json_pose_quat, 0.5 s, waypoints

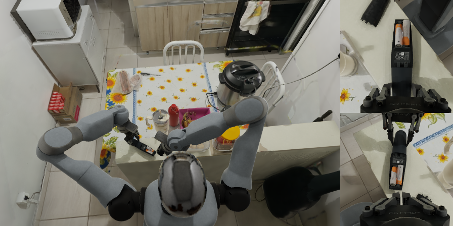R 304 94 93, 21 36 -91, 87 -50 0, 5. L 384 225 36, -12 -17 -98, -81 59 0, 41. Camera -128 30 1229, 51 -2 -86, -7 -100 -2
{"right": {"position": [0.304, 0.094, 0.093], "rotation": [0.107, -0.845, -0.489, -0.187], "gripper": 0.005}, "left": {"position": [0.384, 0.225, 0.036], "rotation": [0.092, 0.451, -0.886, 0.047], "gripper": 0.041}}

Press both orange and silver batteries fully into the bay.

{"right": {"position": [0.304, 0.103, 0.085], "rotation": [0.108, -0.845, -0.489, -0.188], "gripper": 0.004}, "left": {"position": [0.381, 0.235, 0.034], "rotation": [0.092, 0.481, -0.870, 0.051], "gripper": 0.028}}
